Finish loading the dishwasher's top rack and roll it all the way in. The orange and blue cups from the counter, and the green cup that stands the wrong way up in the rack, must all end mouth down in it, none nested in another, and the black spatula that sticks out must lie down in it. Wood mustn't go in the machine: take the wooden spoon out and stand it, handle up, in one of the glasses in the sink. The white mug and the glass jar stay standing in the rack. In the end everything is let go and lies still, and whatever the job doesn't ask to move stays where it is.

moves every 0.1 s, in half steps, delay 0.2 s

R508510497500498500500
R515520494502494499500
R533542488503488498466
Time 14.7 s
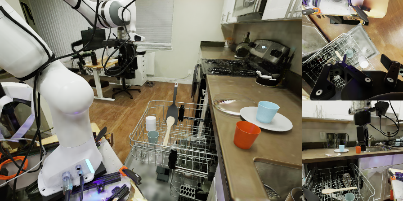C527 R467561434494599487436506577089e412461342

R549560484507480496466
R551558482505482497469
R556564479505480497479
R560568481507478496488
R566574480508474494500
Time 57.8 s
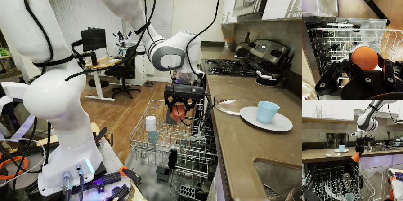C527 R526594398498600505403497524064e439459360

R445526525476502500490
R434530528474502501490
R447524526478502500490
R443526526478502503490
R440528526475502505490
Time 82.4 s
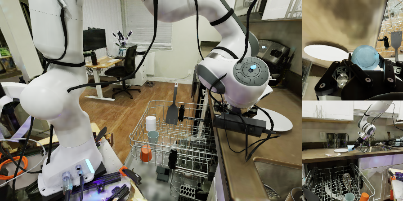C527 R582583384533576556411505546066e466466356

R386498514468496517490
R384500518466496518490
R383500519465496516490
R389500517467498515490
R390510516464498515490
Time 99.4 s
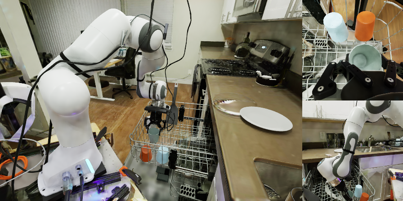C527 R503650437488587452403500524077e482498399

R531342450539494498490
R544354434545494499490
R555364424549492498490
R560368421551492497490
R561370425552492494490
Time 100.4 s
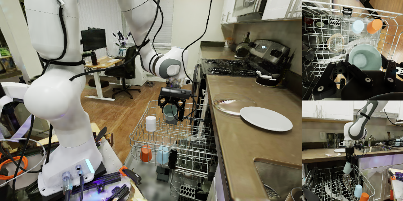C527 R527605420494600507402492516077e458464366

R590406429548488489490
R589410432549488494490
R584418446545488496490
R580428458544488497490
R574436470541488496490
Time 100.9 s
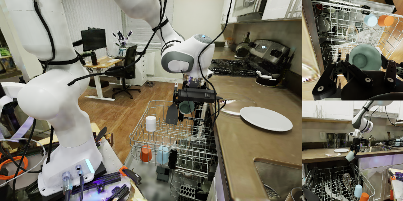C527 R545589404501594535401497511077e450461360

R551456490531488499490
R557472491531488499490
R566484487532488500490
R580488475536490500490
R567492481529492500490
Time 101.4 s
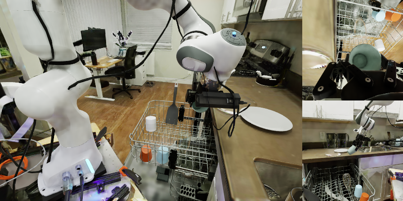C527 R555581396502586551400498507077e454461356

R572498478531492499490
R575498478532490498490
R584498474537488497490
R573496480532490498490
R578500476532492498490
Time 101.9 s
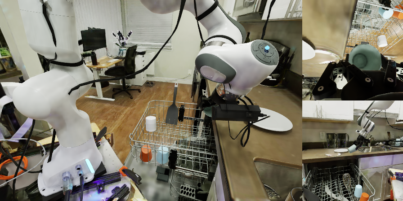C527 R566582388501578562400498504077e465466352

R581504474531492496490
R584502474531490496490
R588512469527492496490
R591520467522492497490
R571514481518494498490
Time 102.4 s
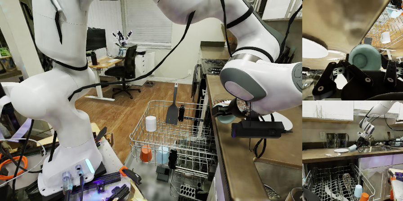C527 R578585379501570572400499502077e477473346

R557520491515494497490
R544524497512492499490
R531524503511492498490
R521526505511492498490
R513522505509494499490
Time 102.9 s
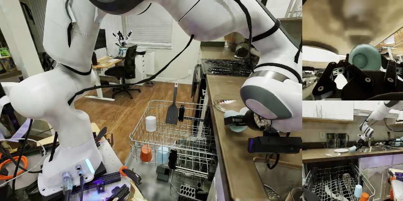C527 R587592375501567574400499502077e487481342

R512518507509494499490
R512510507508494497490
R512504507508494497490
R510502508508496497490
R510502508508496497490
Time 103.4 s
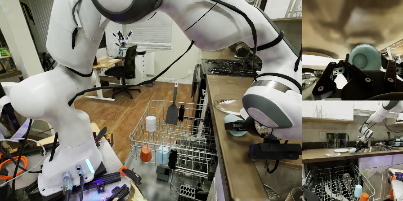C527 R588595375500567574400499501077e489484341

R508502509508496497514
R510502508508496497511
R508498512503496498511
R507492517496496498505
R505478528480498499500
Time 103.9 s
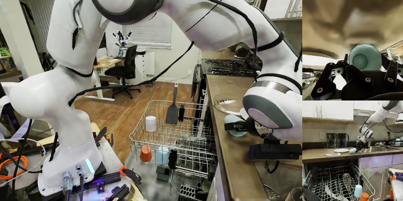C527 R588596375500567575400499501089e489484342

R501466538466498499500
R496460541451500499500
R490452543444500499500
R484456530441502499500
R480464516441504499500
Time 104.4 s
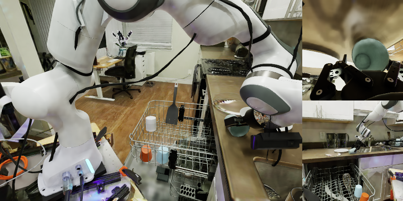C527 R590594381498579562400500498088e488482347

R481476501441506499500
R482486491441506499500
R485490486441506499500
R488492486443506498500
R490490490442506496500
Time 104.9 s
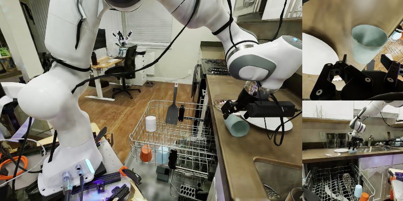C527 R589591383497597525400498497088e482476359

R494488492443506495500
R500486493443504495500
R503484493443504495500
R502484492443506495500
R503486491443506498500
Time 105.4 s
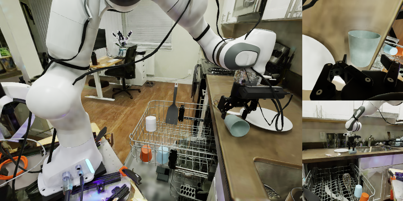C527 R588591382499600493400499497088e481476366

R506490491443506498500
R508490490440506497500
R510494490440506497500
R513496491440506497500
R515504490443504495500
